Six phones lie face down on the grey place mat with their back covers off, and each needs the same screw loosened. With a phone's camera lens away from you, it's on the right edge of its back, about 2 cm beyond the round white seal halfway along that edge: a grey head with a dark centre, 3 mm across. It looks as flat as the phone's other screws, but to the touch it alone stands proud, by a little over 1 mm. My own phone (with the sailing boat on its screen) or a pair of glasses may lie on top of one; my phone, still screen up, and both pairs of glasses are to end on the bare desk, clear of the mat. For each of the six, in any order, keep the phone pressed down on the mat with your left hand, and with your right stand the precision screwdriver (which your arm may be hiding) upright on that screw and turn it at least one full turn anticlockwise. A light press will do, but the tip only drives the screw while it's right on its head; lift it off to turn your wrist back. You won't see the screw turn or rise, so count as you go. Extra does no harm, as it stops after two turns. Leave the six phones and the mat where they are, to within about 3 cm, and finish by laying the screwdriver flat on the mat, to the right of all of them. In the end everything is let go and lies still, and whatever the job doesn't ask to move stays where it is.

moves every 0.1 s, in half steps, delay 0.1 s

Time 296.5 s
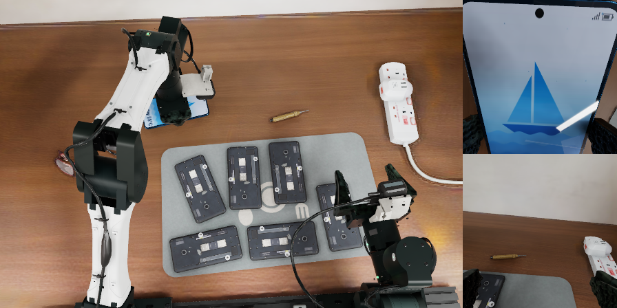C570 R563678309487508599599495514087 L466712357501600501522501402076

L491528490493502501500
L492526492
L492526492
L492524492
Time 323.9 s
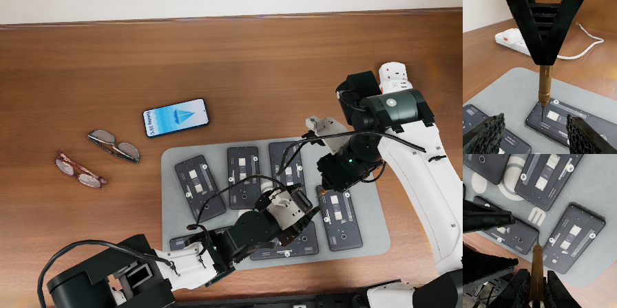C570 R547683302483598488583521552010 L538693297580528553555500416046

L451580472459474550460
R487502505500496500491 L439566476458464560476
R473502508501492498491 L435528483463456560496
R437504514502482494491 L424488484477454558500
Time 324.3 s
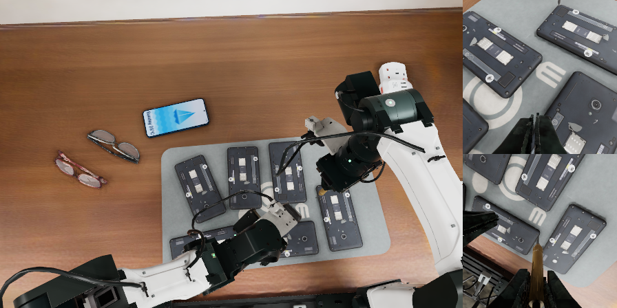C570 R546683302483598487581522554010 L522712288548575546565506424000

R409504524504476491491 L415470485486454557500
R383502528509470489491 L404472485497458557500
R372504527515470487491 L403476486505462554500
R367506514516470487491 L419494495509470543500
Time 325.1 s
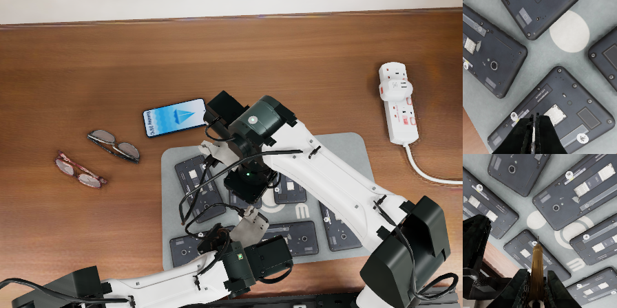C570 R504687298497599488555512583010 L494712282488588546573539444000

R376518459519478495491 L487544505502498510500
R394518458519482495491 L491532505503498508500
R405518463517484496491 L490526502501500507500
R434516482514492497491 L492518503502500505500
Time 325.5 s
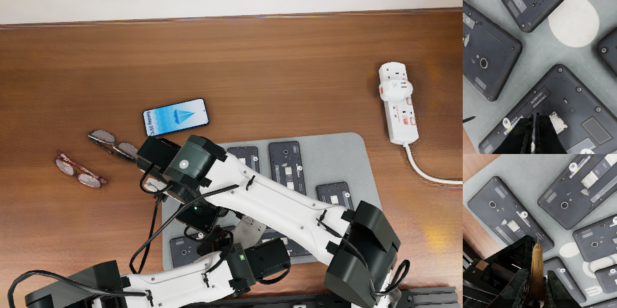C570 R485691287501600493542506591010 L493716282487588546573540445000

R456514496513496499491 L493516501502500505500
R476506511511500500491 L495514502501500507500
R484500517510502502491 L495512502501500507500
R488498519510502502491 L494512504501498507500
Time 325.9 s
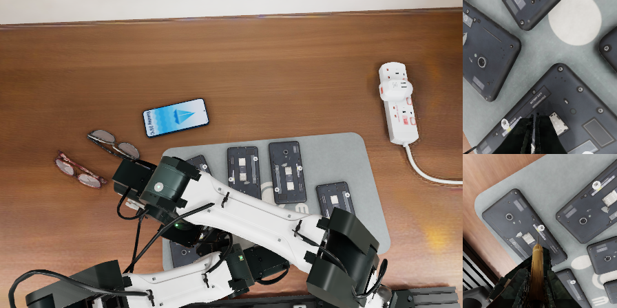C570 R481693285502600494540504592010 L493717282486588546573541445000

R488498519508502501491 L494510504502498505500
R488498517508500501491 L498508504
R489498515508500501491 L499504502
R491502511506500501491 L500504500
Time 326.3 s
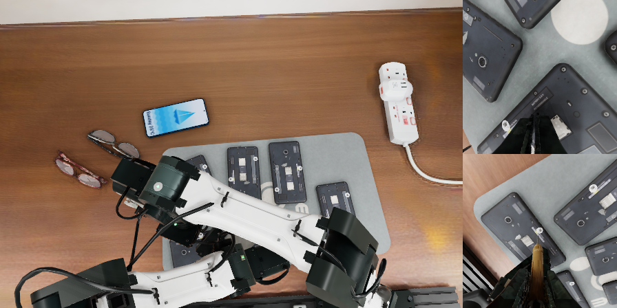C570 R480693286501600496540503592010 L492718282484587548572543446000

R493504506 L501504498
R493510497 L501504498
R493512491 L501504498
R495516487 L502504496
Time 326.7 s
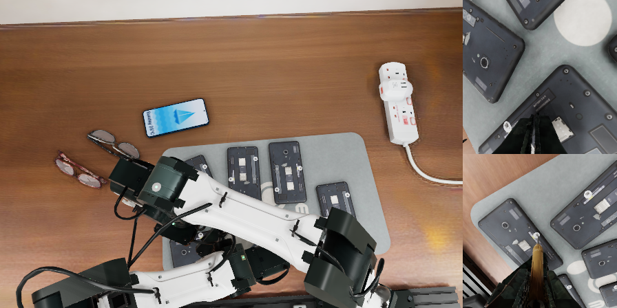C570 R478693286500600499540501592010 L492718283484586548572543446000

R500522485 L502504496
R506524487 L502504496
R509526489499500493491 L502504496
R512522492499500493491 L502504496
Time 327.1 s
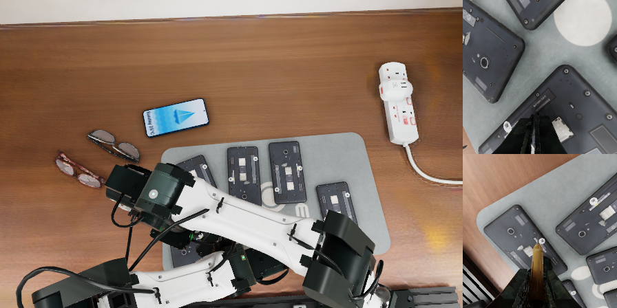C570 R477694285499600499540501592010 L492718283484586548572543446000

R511522494498500495491 L502504496
R511520494498500495491 L502504496
R513516495498500495491 L502504496
R513514495498500495491 L501504498
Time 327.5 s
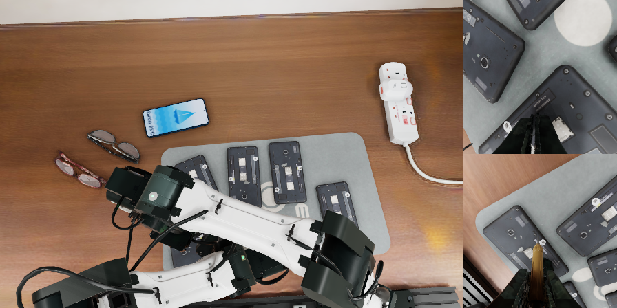C570 R477695285499600500540501592010 L492718283484586548572543446000

R511514494498500495491 L501504498
R508508497 L502504496
R505504498 L502504496
R503502499 L502504496
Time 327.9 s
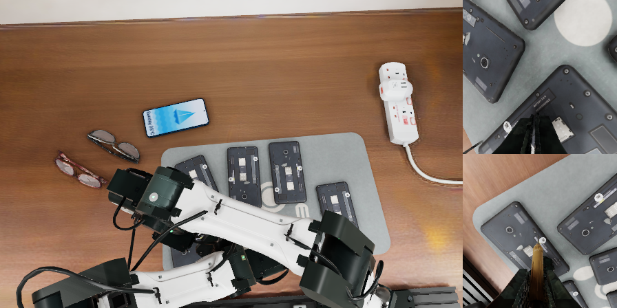C570 R478697284501600499540501592010 L492718283484586548572543446000

L502504496
L502504496
L502504496
R501498503500534500491 L502504496
R501496503500568500491 L502504496
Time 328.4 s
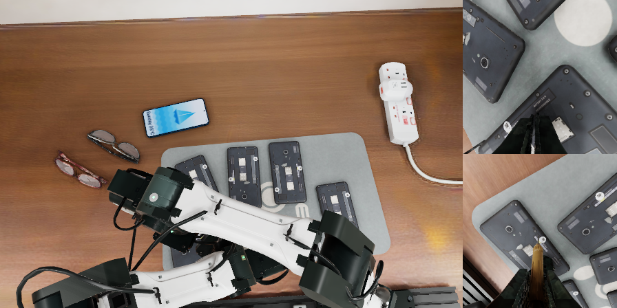C570 R478697284501600499542501591010 L492718283484586548572543446000

R502494505500608500491 L502504496
R503492508500634500491 L502504496
R502490512500650500491 L501504498
R501488513502658501491 L501504498
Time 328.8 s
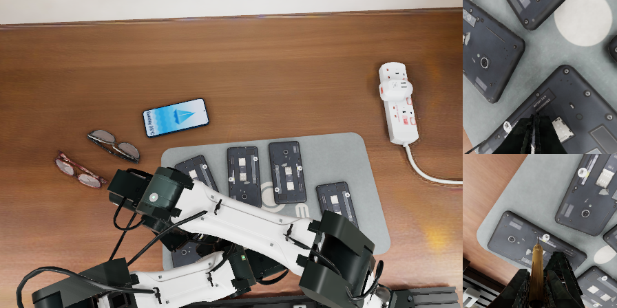C570 R479697284501600499584500554010 L492718283484586548572543446000

R498486514501664503491 L502504496
R497482516503666503491 L502504496
R498482519503656503491 L502504496
R498480519503644503491 L502504496
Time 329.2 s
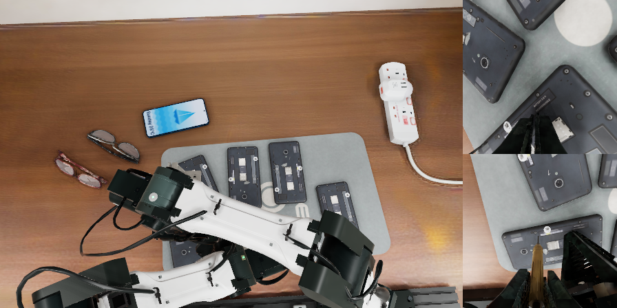C570 R479696283502600500598498481010 L492718283484586548572544446000

R498482519501600503491 L502504496
R498484519501562503491 L502504496
R497488516501532503491 L502504496
R497490516501518503491 L502504496
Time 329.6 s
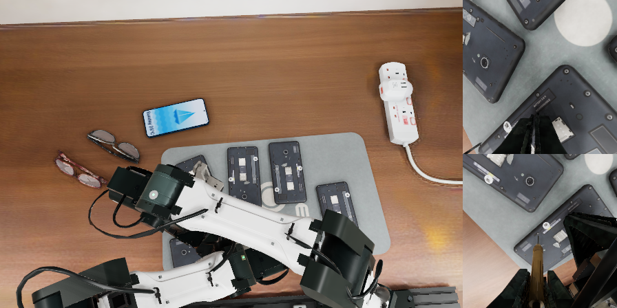C570 R479695284502600500584499445010 L492718283484586548572544446000

R500490515501512503491 L502504496
R500490515501508503491 L502504496
R498494510 L502504496
R497498503 L502504496
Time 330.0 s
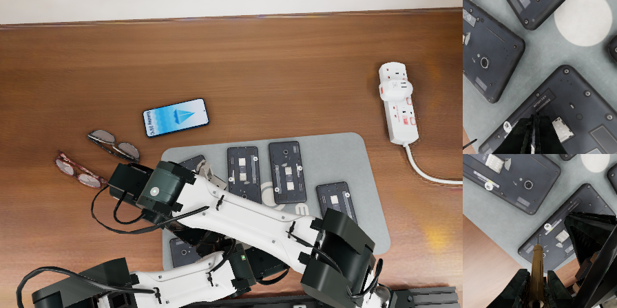C570 R478695285501600500581500441010 L492718283484586548572544446000

R496506494 L502504496
R495512491 L502504496
R495516487 L502504496
R496520483 L502504496
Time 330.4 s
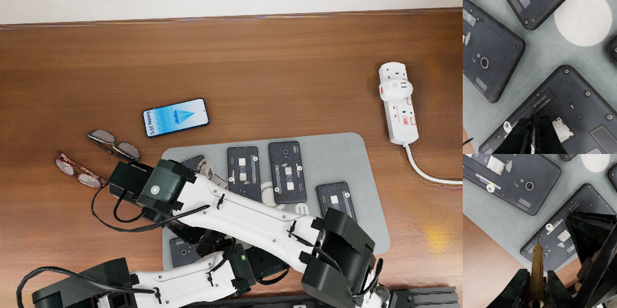C570 R478695286500600501580500440010 L492718283484586548572544446000

R499524482 L502504496
R502526481 L502504496
R502522481497496497491 L502504496
R503520484497496497491 L501504498
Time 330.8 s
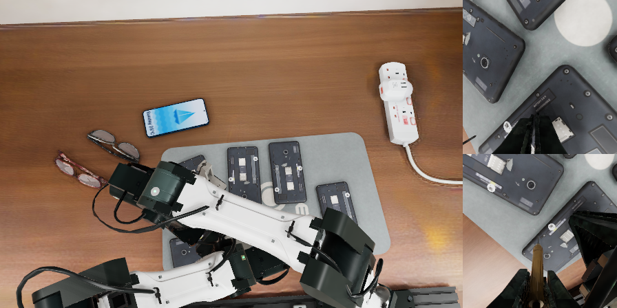C570 R478696285500600501579501439010 L492718283484586548572544446000

R503518484497494497491 L501504498
R503518484497494497491 L502504496
R503516484497494497491 L502504496
R503516484497494497491 L502504496
R502512486 L502504496
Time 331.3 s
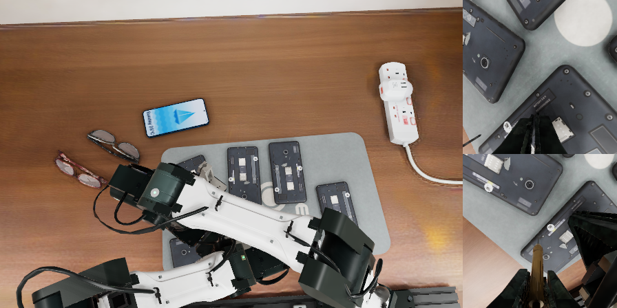C570 R478697284501600500579499439010 L492718283484586548572544446000

R500506491 L502504496
R500504496 L502504496
L502504496
L502504496
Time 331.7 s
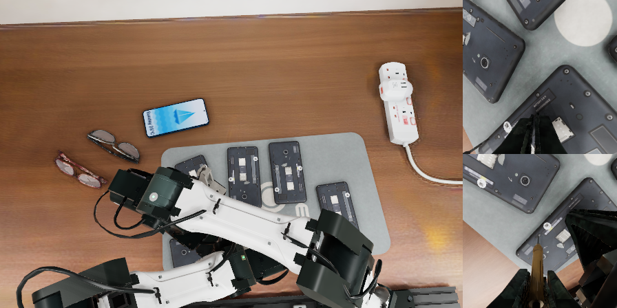C570 R478698283501600500580499440010 L492718283484586548572544446000

L502504496
L502504496
R499500497 L502504496
R498502495 L502504496
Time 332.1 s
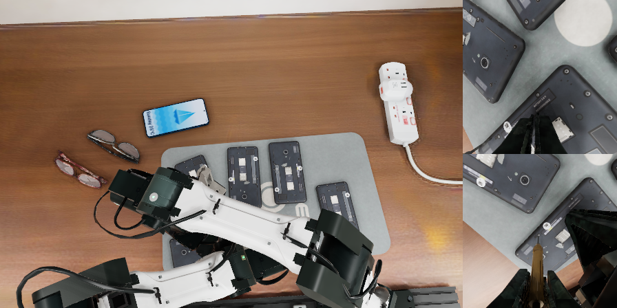C570 R478698283501600500580499441010 L492718283484586548572544446000

R498504495 L502504496
R499504497 L502504496
R501504498 L502504496
R500504500 L502504496
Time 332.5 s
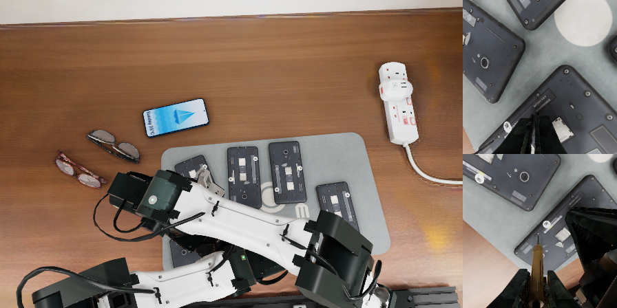C570 R478699283501600500581499441010 L492718283484586548572544446000

R502504501 L502504496
R500504500 L502504496
L502504496
L502504496
